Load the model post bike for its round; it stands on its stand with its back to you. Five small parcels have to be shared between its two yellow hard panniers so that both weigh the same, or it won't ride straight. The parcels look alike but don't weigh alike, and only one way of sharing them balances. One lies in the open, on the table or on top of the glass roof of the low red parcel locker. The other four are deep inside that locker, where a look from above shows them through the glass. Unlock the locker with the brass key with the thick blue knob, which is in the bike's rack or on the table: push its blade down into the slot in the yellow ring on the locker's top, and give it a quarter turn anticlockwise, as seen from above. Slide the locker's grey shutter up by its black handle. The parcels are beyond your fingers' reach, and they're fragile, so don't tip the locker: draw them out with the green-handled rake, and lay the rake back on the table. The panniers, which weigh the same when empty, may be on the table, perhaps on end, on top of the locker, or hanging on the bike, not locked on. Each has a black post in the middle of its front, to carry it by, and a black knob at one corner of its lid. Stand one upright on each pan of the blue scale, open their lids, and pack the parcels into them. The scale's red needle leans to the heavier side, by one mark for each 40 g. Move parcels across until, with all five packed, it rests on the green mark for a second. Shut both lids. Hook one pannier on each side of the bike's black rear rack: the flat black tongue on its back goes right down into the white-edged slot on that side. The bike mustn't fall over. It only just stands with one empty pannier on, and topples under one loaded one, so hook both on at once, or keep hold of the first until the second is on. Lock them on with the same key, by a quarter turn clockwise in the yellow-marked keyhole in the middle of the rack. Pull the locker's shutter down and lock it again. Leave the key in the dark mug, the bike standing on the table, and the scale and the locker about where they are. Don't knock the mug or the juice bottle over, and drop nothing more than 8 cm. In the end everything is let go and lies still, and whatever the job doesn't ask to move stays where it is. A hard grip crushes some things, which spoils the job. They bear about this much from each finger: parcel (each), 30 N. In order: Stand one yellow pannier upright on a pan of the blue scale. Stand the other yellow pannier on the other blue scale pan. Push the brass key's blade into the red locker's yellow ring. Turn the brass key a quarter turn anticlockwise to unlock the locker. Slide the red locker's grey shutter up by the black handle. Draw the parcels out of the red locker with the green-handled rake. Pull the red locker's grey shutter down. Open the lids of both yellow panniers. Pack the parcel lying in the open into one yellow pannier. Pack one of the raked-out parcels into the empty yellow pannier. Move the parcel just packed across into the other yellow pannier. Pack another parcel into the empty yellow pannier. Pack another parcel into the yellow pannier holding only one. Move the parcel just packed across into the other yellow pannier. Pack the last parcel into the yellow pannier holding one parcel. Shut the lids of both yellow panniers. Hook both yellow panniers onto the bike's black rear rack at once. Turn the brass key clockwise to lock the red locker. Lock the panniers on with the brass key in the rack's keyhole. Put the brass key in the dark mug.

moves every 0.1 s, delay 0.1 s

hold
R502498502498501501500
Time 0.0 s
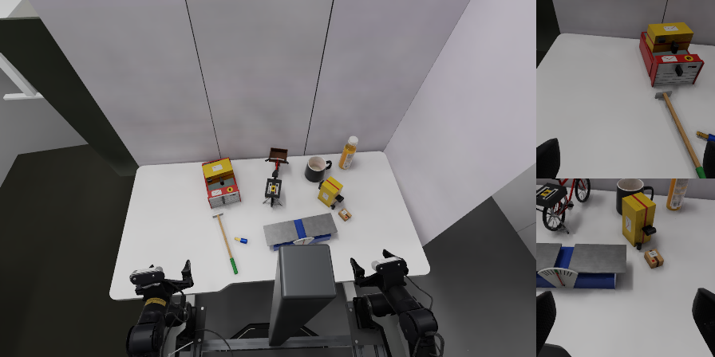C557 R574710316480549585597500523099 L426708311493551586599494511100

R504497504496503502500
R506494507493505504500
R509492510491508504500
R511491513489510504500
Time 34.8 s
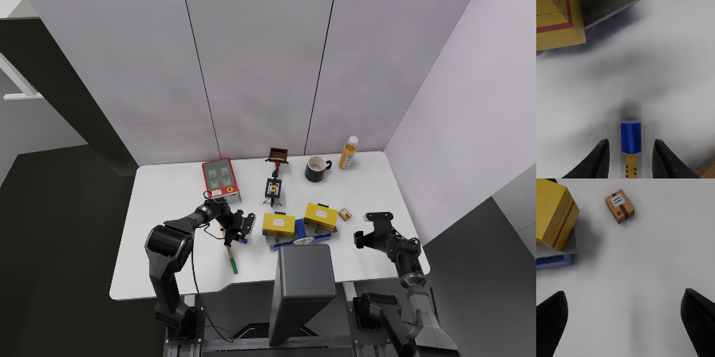C557 R584728339496586551600502506082 L474760350530595490469500405030

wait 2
L501507500500499500500
L502514500500498500500
L502519500
L502521500
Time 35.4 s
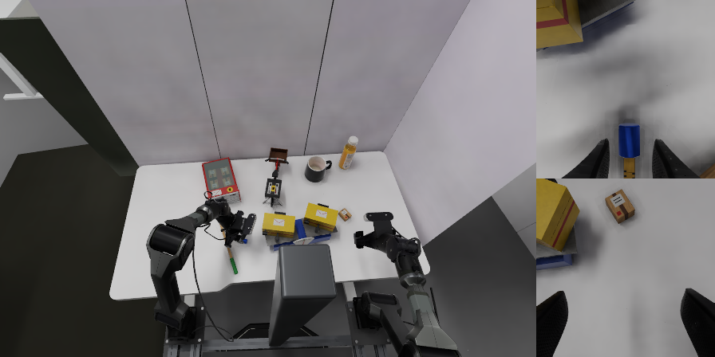C557 R584728339496586551600502506082 L474762350531595489470499404030

L502520499
L502519499
L502513498
L502508498
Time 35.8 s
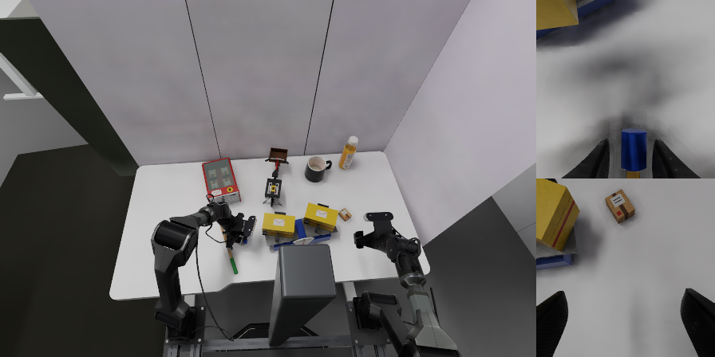C557 R584728339496586551600502506082 L474768351531595490472499404030

L501504498
L501503498
L501502498
L501502498
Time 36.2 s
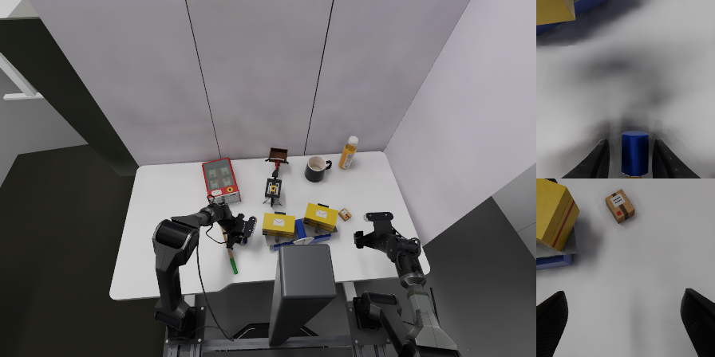C557 R584728339496586551600502506082 L475769351531595491472500404030

L500501498500500500470
L500501499500500500470
L500500500500500500484
L500500500500500500484
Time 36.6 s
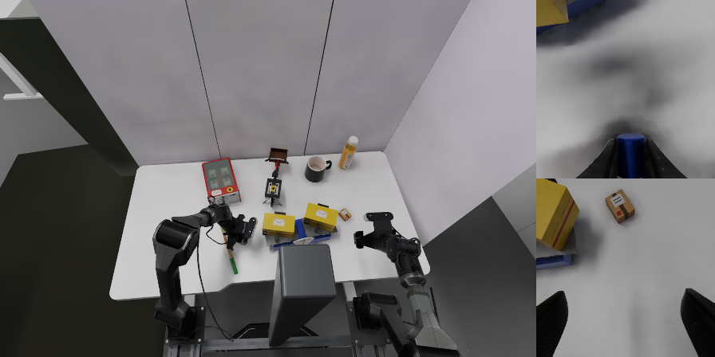C557 R584728339496586551600502506082 L475769350531595491471500404017

L500500500500500500484
L499488500
L499476500
L485474501500495500490
L470475503501490500490
L460480505501486500490
L454486504500484501490
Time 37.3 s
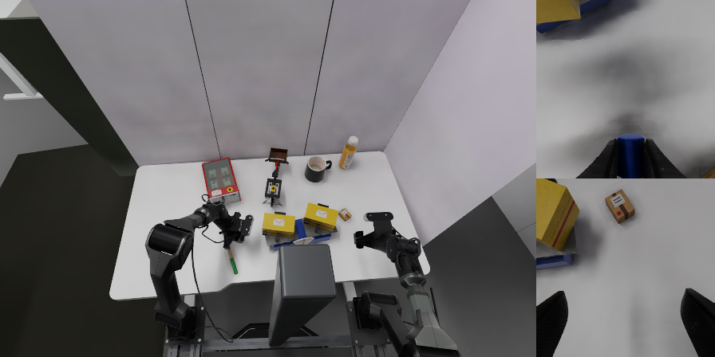C557 R584728339496586551600502506082 L469762350532595494479501402017

L454490504500484501490
L453492504500484501490
L465494503500488500490
L465497504500489500490
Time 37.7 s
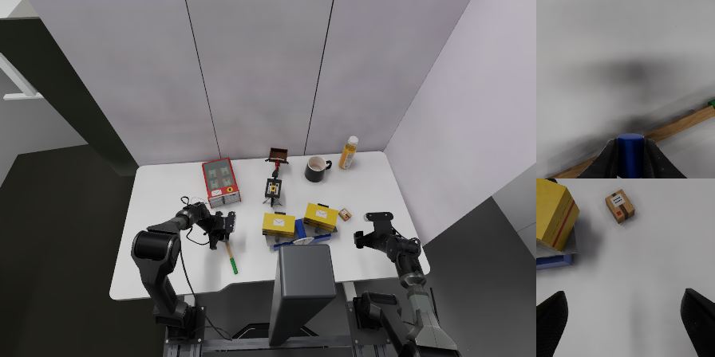C557 R584728339496586551600502506082 L454761351531595498497499400017

L462500504501488501490
L460502505501487501490
L466501505502489500490
L472502506502491500490
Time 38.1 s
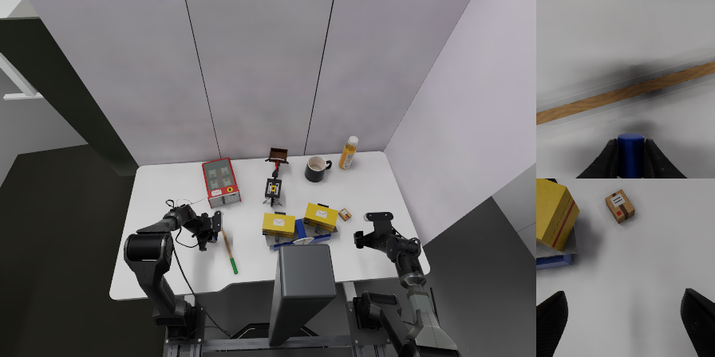C557 R584728339496586551600502506082 L443763351531595501509498400017

L477504505502492500490
L480505504501493500490
L483506503501494500490
L486506502500495500490
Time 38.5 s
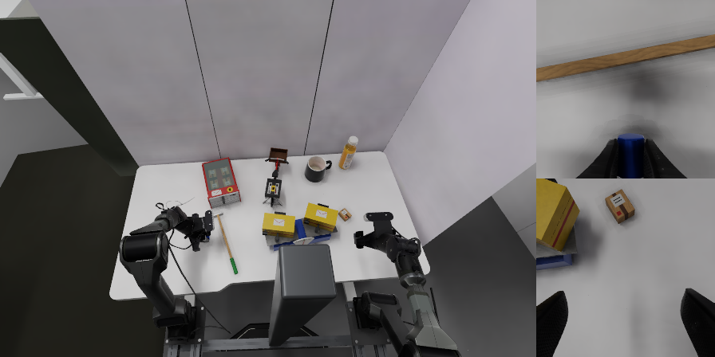C557 R584728339496586551600502506082 L437764352530595505516500401017

L490504502500496500490
L493505501
L496507501
L496509501
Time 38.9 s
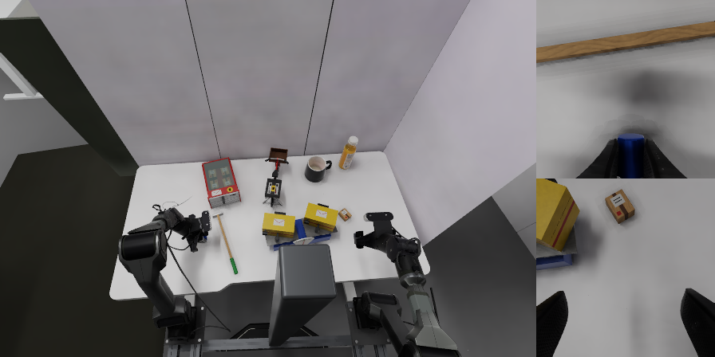C557 R584728339496586551600502506082 L435766352530595506519500402017

L497509501
L497507501
L497504501
L497502501
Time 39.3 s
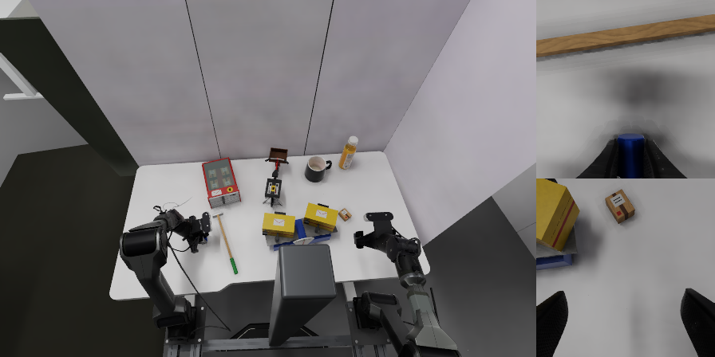C557 R584728339496586551600502506082 L435769352530595506519500402017

L497500500
L497500500
L497500500
L497500500
L498500500
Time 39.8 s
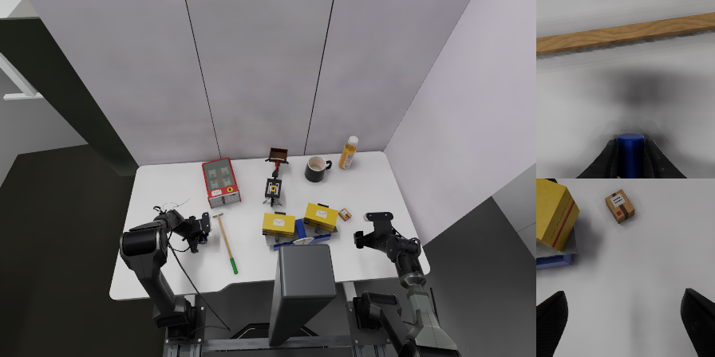C557 R584728339496586551600502506082 L434769352530595506519500402017

hold
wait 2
L500500500500500500514
L500500500500500500514
L500496500499500505512
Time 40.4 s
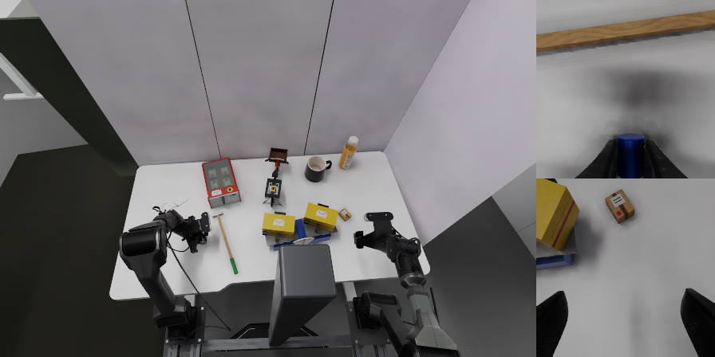C557 R584728339496586551600502506082 L434769352530595506520500402028

L500492500498500511500
L500490501498500517500
L500487504499500522500
L500488507499500524500
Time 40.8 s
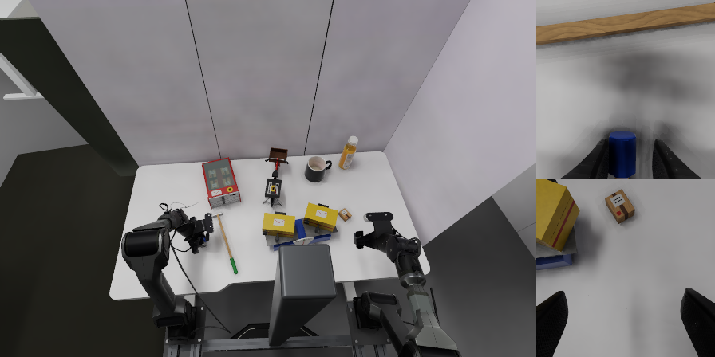C557 R584728339496586551600502506082 L434768350516599501519498402030

L500489507499499524500
L499491506498500524500
L499492505498499524500
L499494503497499525500
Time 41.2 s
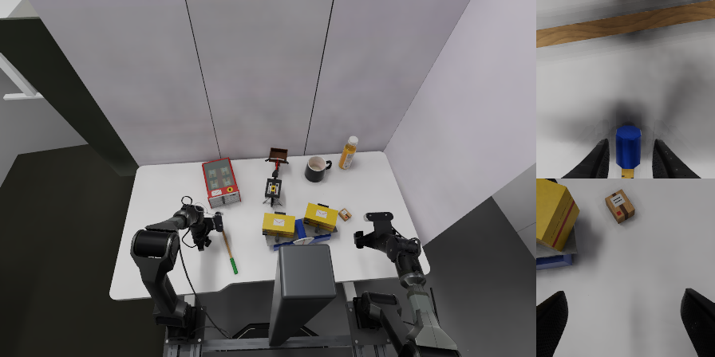C557 R584728339496586551600502506082 L434766351490599497519499402030

L499495503497499525500
L499495503497500525500
L499494504497500525500
L499494504498500525500
